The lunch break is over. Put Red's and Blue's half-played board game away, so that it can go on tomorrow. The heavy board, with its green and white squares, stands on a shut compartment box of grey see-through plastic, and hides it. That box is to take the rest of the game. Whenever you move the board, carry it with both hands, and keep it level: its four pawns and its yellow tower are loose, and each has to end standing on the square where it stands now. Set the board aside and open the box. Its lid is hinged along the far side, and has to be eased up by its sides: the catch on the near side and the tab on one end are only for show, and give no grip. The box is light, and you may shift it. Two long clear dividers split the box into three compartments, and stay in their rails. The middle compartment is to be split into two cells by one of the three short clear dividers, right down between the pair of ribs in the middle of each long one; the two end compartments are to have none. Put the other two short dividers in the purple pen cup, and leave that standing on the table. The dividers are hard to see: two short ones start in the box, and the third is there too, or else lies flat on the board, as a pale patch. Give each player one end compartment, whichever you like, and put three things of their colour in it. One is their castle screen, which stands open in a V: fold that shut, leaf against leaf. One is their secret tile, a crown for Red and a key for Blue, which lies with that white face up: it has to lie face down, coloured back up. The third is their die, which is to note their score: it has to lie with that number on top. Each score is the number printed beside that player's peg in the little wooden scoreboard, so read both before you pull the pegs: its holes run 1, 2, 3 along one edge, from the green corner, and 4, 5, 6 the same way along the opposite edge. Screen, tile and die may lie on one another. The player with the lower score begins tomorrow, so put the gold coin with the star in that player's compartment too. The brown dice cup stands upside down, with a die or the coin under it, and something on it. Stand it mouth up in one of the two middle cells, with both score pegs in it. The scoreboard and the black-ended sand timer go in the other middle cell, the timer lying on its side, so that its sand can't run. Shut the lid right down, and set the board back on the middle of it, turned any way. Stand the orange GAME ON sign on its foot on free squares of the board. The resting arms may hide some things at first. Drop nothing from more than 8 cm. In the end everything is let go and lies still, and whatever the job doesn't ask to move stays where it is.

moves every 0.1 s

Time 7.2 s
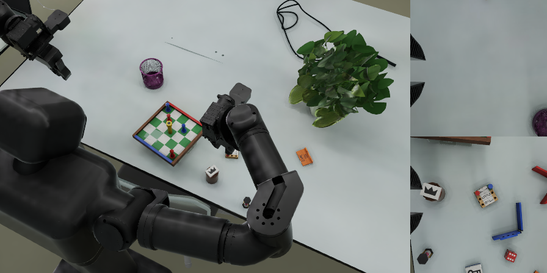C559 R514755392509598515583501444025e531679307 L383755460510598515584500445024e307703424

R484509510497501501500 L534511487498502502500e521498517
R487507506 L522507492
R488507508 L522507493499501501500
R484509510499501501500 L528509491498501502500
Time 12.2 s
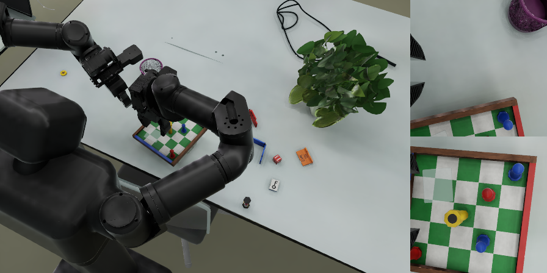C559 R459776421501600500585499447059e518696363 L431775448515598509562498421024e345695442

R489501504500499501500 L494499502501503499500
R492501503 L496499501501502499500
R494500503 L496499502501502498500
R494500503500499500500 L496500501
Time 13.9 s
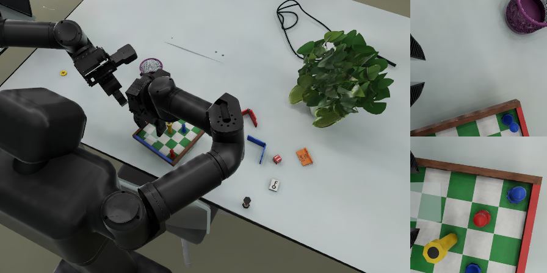C559 R455785425500600500588500453059e514703368 L428775449518598510558498418024e341695441

R501514499
R501511499
R501509500499499500500
R500508500
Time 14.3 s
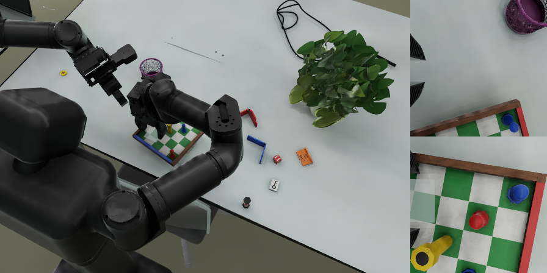C559 R455789425500600500589500453059e514705368 L428775449518598510558498418024e341695441

R500508500
R500507500500499500500e500509499
R500507500e500509499
R500505500
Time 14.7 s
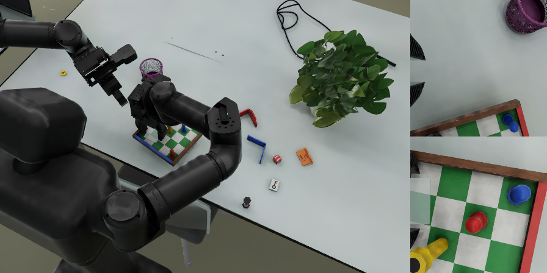C559 R455792426501600500589499454059e513708368 L428775449518598510558498418024e341695441

R500502500
hold
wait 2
R500500500500499500494
R500501500500499500494
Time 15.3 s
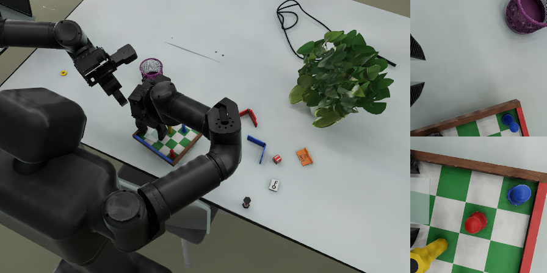C559 R455792426500600500589500455057e513708368 L428775449518598510558498418024e341695441

R500500500500500500488
R500500499500500500488
R501501499500500500488
R501501499500500500488
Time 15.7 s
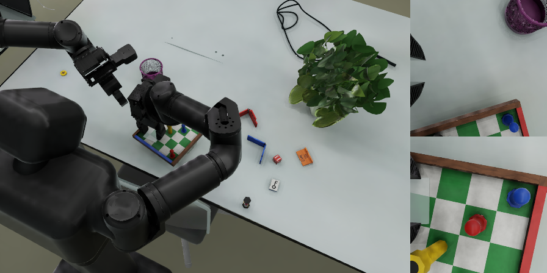C559 R454792426500600500589500455048e513708369 L428775449518598510558498418024e341695441

R502502499499500500488
R502502499499500500494
R502502499500501500494
R502501499500501500494
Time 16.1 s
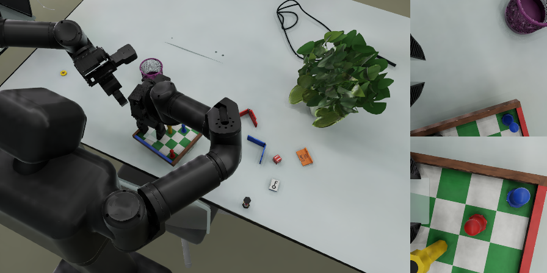C559 R455792426500600500589500455048e513708368 L428775449518598510558498418024e341695441

R502500499499500500504
R501500499
R501501499
hold
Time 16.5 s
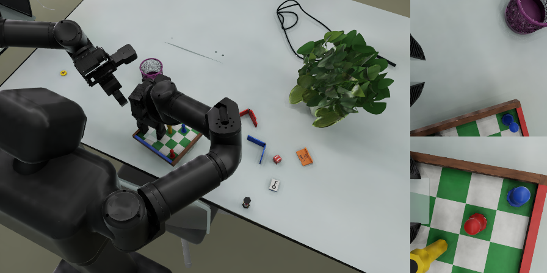C559 R455792426500600500589500455048e513708368 L428775449518598510558498418024e341695441

hold
R500500500
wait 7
R500493500 L502497498497502499489
R500486500 L504493496494505498489
R500477501 L506491497493506497491
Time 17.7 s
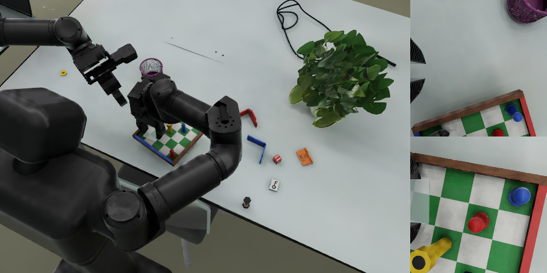C559 R455789425500600498589499455048e514706368 L429774447521598503553491416015e342695441

R500473502 L507490498494506497500
R498478504507495499500 L506490499494505497500
R495485506513491497500 L506490498493505497500
R492488504514489497500 L506490498493505498500
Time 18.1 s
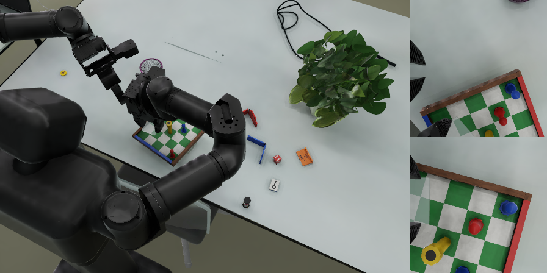C559 R454781427503599511593502463048e515702367 L431770446524597491545480413013e344695441

R492489503514489496500 L506491497493506498500
R494490503514489496500 L506491498494506497500
R492490502514489497500e504485495 L506492498493505497500
R493489503514489496500e504484496 L507491496493505497500
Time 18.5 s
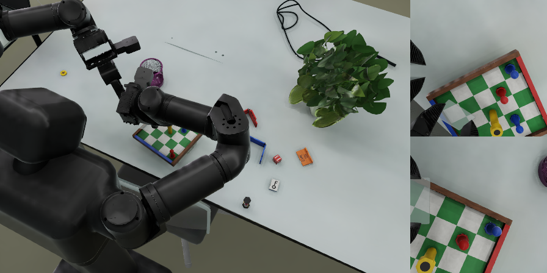C559 R451777429505595532598502478048e518699365 L433766444527594479536470412013e348695442

R494488503514489495500 L507491496493505497500
R493490502513489496500 L506491496493506497500e511494501
R493490502513489497500 L506492497493506497500e511492500
R493490502513489497500 L505490498494506498500
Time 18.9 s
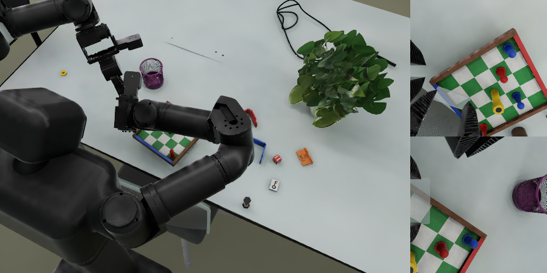C559 R448772431504586551600499495048e519697363 L435763442528590467527459413013e352695442

R493490502513489496500 L506490497493505497500
R492490502514489496500 L507490495493505497500
R493490502514489496500 L507491495493506497500e509494500
R493490501513489497500 L507490495493506497500e509490500
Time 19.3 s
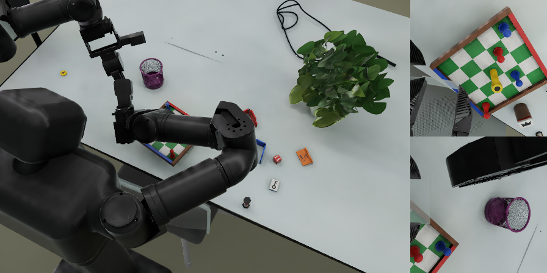C559 R445768433499573568599492510048e521697360 L437759440529584454518448416013e356695443

R493491501513489497500 L505491496494506498500
R493491501513489496500 L505492496494506498500
R492492501512489496500 L505491495494506497500
R496496500507494498500 L505499494497504499500e505487499
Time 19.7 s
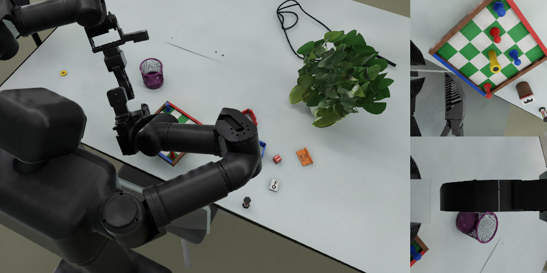C559 R443764434492560580596484522048e523698357 L440756438528578444509440420013e359693442

R500501498 L504507494e503488499
L502509496
L501507497
L502506495
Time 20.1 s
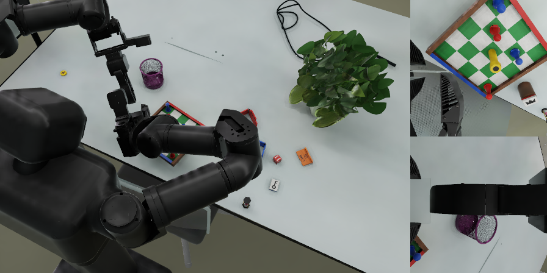C559 R443764434491559580596483523048e523699357 L440759436527579445509441420013e360690442

L502505495e501490499
L503505496e501487498
L500505499
L501504498
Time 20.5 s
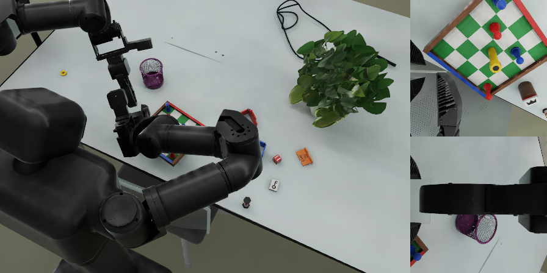C559 R443764433491559580596483523048e523699357 L441761434527579445509441420013e360688442

L501502498
L501501498e500495499
Le500495499
hold
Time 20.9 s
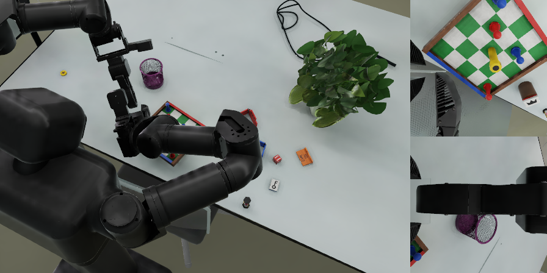C559 R443764433491559580596483523048e523699357 L441762434527579445509441420013e360687442

hold
hold
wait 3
L500500500500500500487
L500500500500500500487
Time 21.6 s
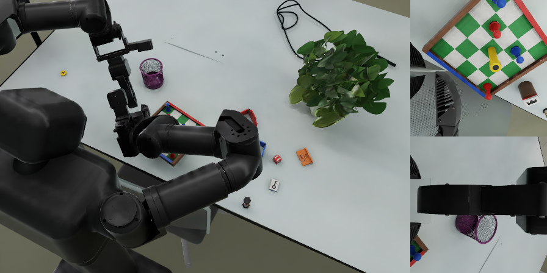C559 R443764433491559580596483523048e523699357 L441761434527579445509441420004e361687442

L500500500500500500492
hold
hold
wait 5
R500499500500500500515
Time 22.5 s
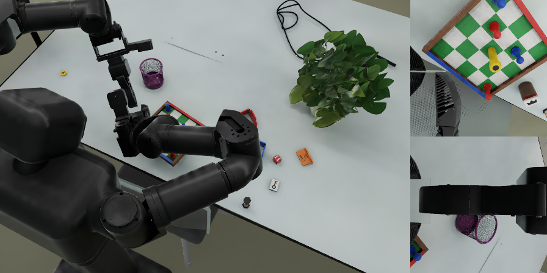C559 R443764433491559580596483523049e523699357 L441761434527579445509441420001e361687442

R500500500500500500515
R500500500500500500512
R500500500499500500505
hold
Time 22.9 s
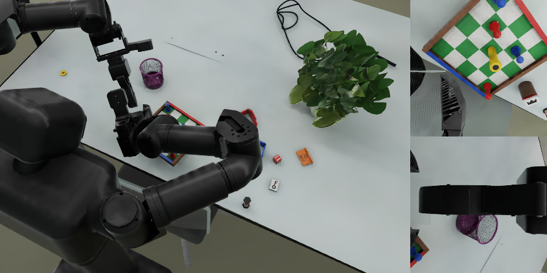C559 R443764433491560580596484523061e523699356 L441761434527579444509441420001e361687442

hold
hold
hold
R501493490 L498500506
R502486480 L497499512
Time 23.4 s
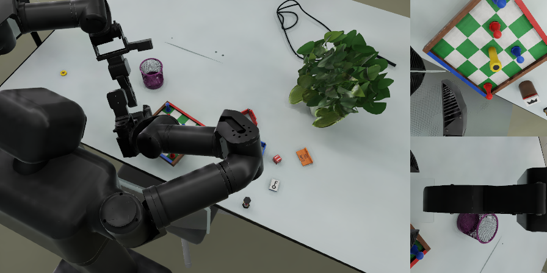C559 R443762431491560580596484523061e524698356 L441761435527579444509440420001e361687442

R501488485 L500502525505499499499
R500496495 L503505534509499499499
L504506536511500499499
L503504524507500499499
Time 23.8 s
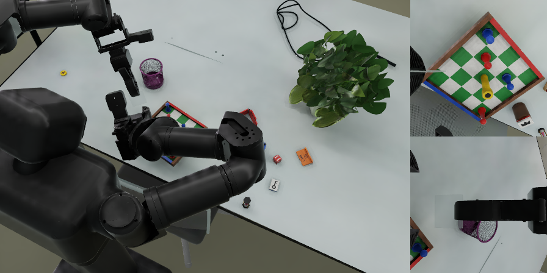C559 R443760429491560580596484523061e525697354 L442763447528584454508450414001e362686441

L503504525507499499499
L503507533510499499499e505496499
L504507537511500499499
L501505527508500500499
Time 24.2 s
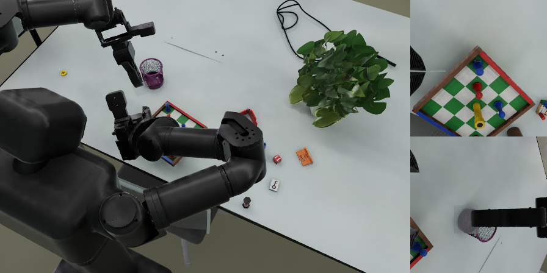C559 R443760429491560580596484523061e525697353 L444765459529589465507461408001e364685441

L502504525507499499499
L503505533510499499499
L503507538511499499499
L502506524507500499499
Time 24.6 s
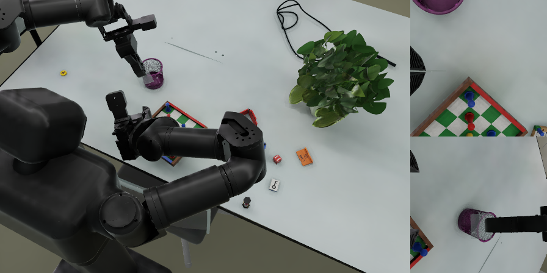C559 R443760429491560580596484523061e525697353 L445766471531592477507473404001e366685441

L501507524507500500499
L503508532510499499499
L503509535510499499499
L501507525507499500499
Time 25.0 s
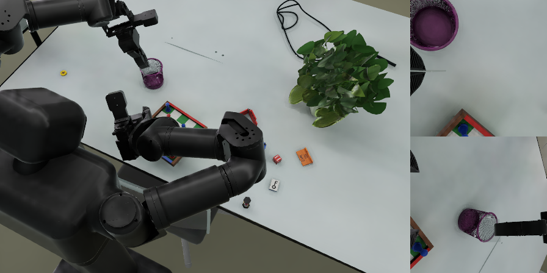C559 R443760429491560580596484523061e525697353 L447769483533594489507486401001e368687441

L501506520506499500499
L501505520506500499499e502510501
L500506518505500500499e502510501
L501505513503499499499
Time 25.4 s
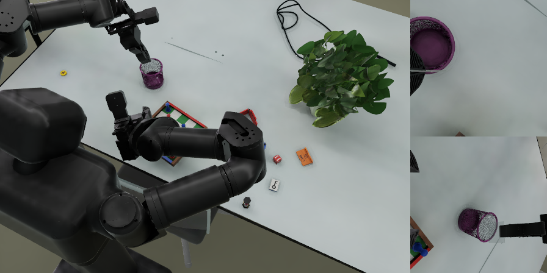C559 R443760429491560580596484523061e525697353 L448770491533594496507494400001e369689441

L501503511503500499499
L501503510503500500499
L500503509
L499504507502499500499
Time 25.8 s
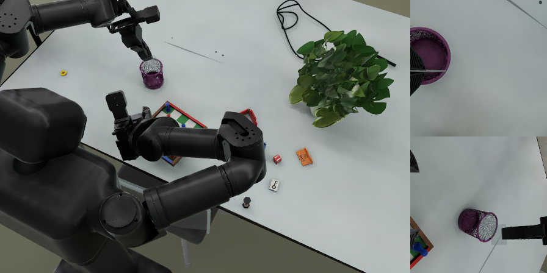C559 R443760429491560580596484523061e525697353 L448770494534594500507497400001e370690441

L498504507
L499503506501500500499
L500502507502500500499
L499503504
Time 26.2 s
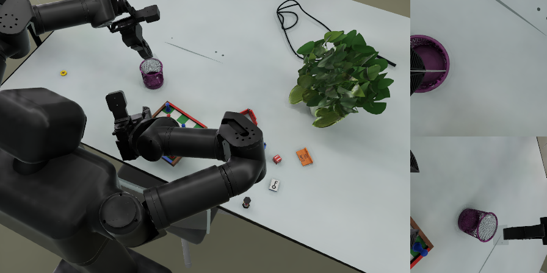C559 R443760429491560580596484523061e525697353 L449771497534594502507500400001e371691441

L499503502
L499502501
L498502501
L498502501
L499502501
L499502501
L498502501
L498502501
L499502501
L499502501
L498502501
L498502501
L498502501
L498502501
L498502501
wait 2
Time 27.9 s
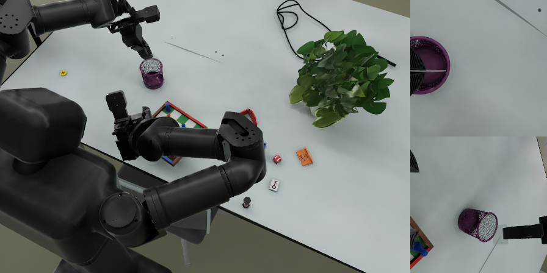C559 R443760429491560580596484523061e525697353 L448771497534594502507500400001e371691441

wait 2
L499513501
L499525501
L498521499
L499518499
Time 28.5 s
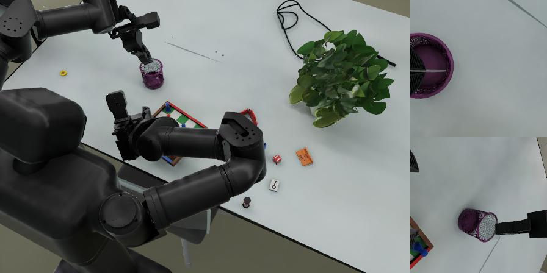C559 R443760429491560580596484523061e525697353 L448779497534594502507500400001e371695441

L502517500
L501519499
L501510499
L500508500
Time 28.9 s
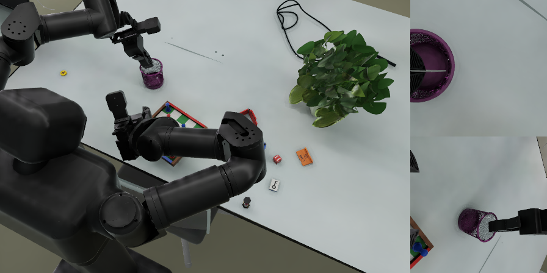C559 R443760429491560580596484523061e525697353 L448784497534594502507500400001e371698441

L501508500
L501510499
L502508499
L501507500
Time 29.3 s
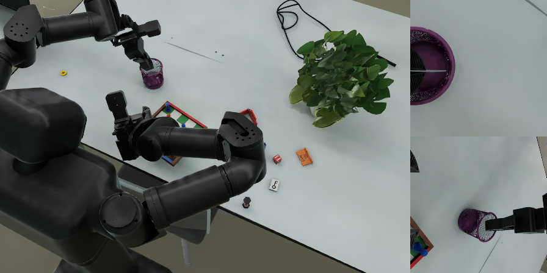C559 R443760429491560580596484523061e525697353 L448788497534594502507500400001e372700441

L501507500
L501508500
L501505499
L501502499
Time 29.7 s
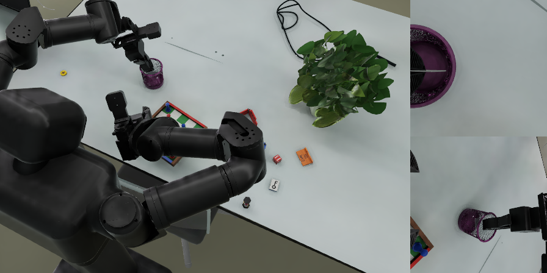C559 R443760429491560580596484523061e525697353 L448790497534594502507500400001e372701441

hold
hold
hold
R509502497495505502463 L501500499500500500514
R518505495490510504463 L501500499500500500508
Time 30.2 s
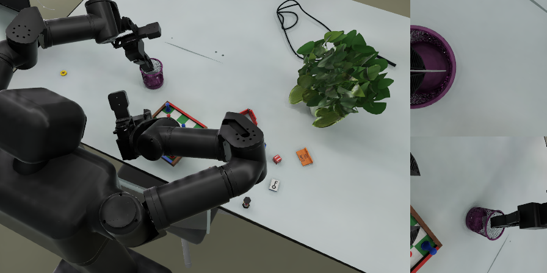C559 R446762427494565576597487519046e526696352 L448790498534594503507500400005e372701441

R521503497490512505470 L501500499500500500506
R522503498490513505488
R520503497490512504500 L502485498
R518501498491511504500 L502470498
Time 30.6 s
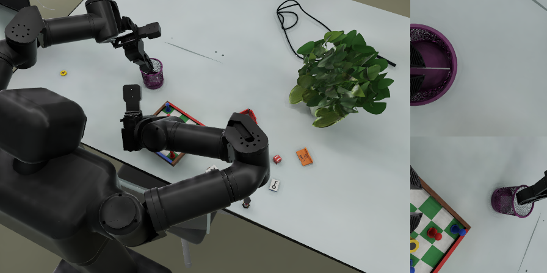C559 R454765424501576565600495503025e527695349 L447787497533594502507500400008e372700441

R514500500494508503500 L503466501
R516501500493508503500 L503480487499494502500
R519503497490511504500 L503491470497488505500
R514500500494508503500 L506494474498492503500
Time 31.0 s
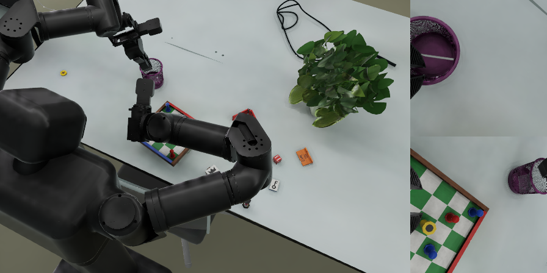C559 R460766423505584554600500491025e528693347 L448781491529596504518499402008e372695441

R514501500494507503500 L506493475498492502500e500503500
R517504496491510504500 L503494469497487504500
R514500500494508502500 L506496473496492502500
R514501500494508503500 L507495473497492502500
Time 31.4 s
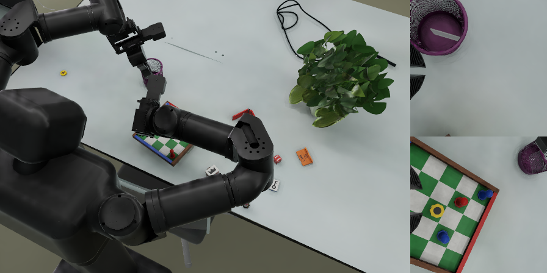C559 R466768421507590544598502479025e529692346 L448779481523597506532498405008e373697441

R517503497491510504500 L503496468497487505500
R514501499494508502500 L505496474497492503500
R514501500494507502500 L505497476497491502500e503499499
R517503497491510504500 L503496470497486504500e500497500
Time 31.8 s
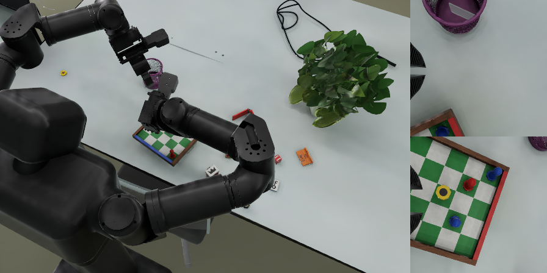C559 R472770419507595531594504467025e529692345 L450778469518598505547496412008e375699440

R515501500494508503500 L499497480498490504500
R514501499494508503500 L499497478498490505500
R517503496490510504500 L501495470498486506500
R515502500494508502500e499495500 L500497477498491504500
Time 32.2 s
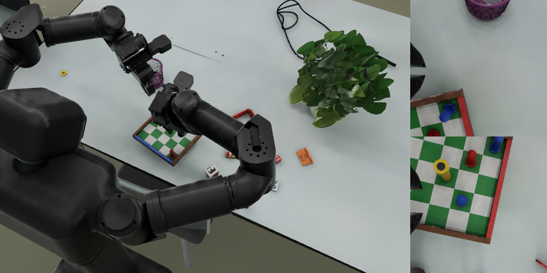C559 R478771417506598519589503455025e529692344 L451777459510599503561496421008e374699441

R513502501495507502500 L499498480499493504500
R513503497492508503500 L501496478499490504500
R515503498493508503500 L502497475498492503500
R508501500497504501500 L500498487499495502500
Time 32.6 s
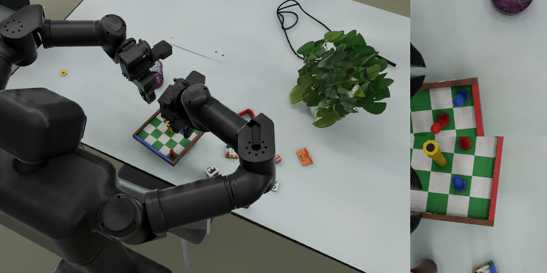C559 R483772416504599510584502447025e529691344 L451776450505600502571498429008e372698441

R507502499497503501500 L500497490499496502500
R506502498496504502500 L500497488499495502500
R507502499496504501500 L501497487499496502500
R506502499497503501500 L501498490499497501500
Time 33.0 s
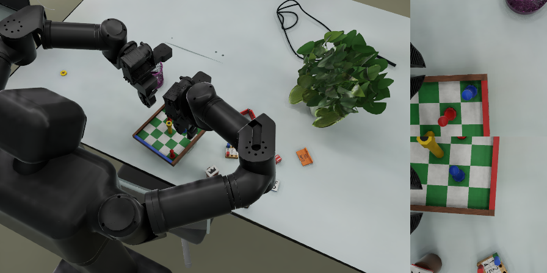C559 R485773415502600505582501442025e529691344 L451775446502600501575499434008e372697441

R504502499498503501500 L501498493500497501500
R504501499498503501500 L500498493500497501500
R504501499498502501500 L500498494
R504501500498502501500 L500498494499498501500
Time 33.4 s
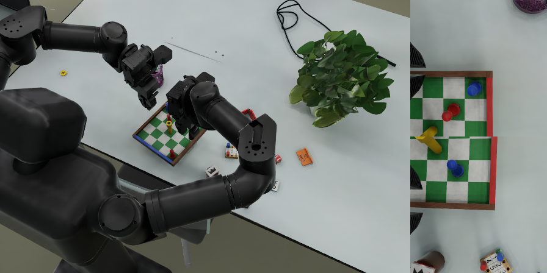C559 R486774415501600502580501440025e529692344 L451775443501600501578500437008e372697441

R504501499498502501500 L500498494499497501500
R503501500 L501498495
Re500506500 L501498497
Re500506500
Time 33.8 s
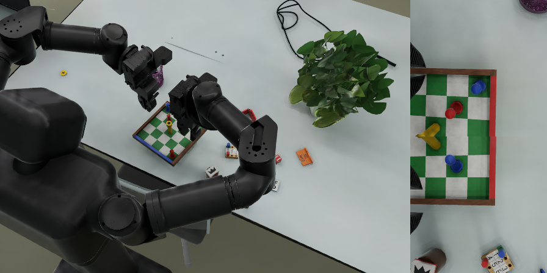C559 R487774414500600500579500439025e529693344 L452775442500600500579500439008e372697441

hold
hold
hold
hold
